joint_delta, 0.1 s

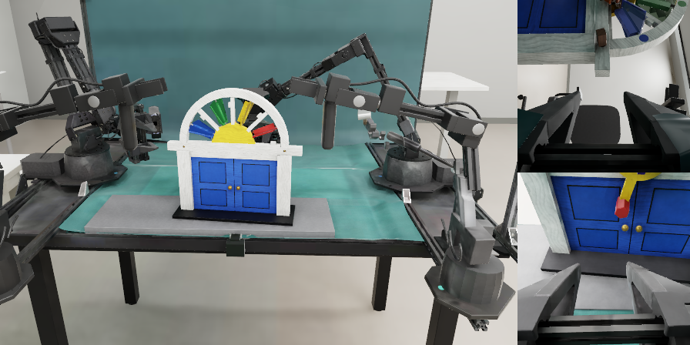R joints -9 29 3 65 87 -125, -118 -26 115, -92 -5 -38, -5 100 -1, 40. L joints -21 -19 82 21 -65 -99, -167 220 169, -63 -77 1, 0 1 100, 39. Camera -1175 -92 477, 93 4 -36, 5 -100 0

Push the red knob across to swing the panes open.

R491496502502499497499 L500500500500500500501
